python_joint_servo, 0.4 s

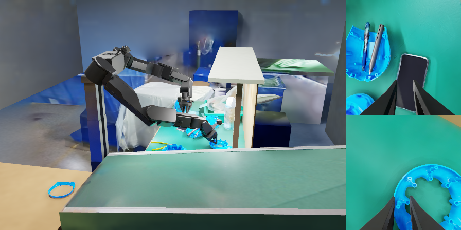R joints -50 3 46 -35 -34 8 41, 641 -47 25, 49 29 -82, 50 -86 -1, 22. L joints 62 -42 -74 78 23 -69 -21, 443 186 118, 0 -40 -92, -92 35 -15, 24. Camera 562 -1766 818, -10 93 -34, 99 10 0
right.servo_j([-0.870, 0.051, 0.801, -0.605, -0.599, 0.141, 0.715])
right.gripper.move(0.022)
left.servo_j([1.081, -0.727, -1.289, 1.366, 0.399, -1.199, -0.366])
left.gripper.move(0.024)

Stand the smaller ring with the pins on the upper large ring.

right.servo_j([-0.860, 0.075, 0.791, -0.698, -0.606, 0.115, 0.781])
right.gripper.move(0.000)
left.gripper.move(0.025)
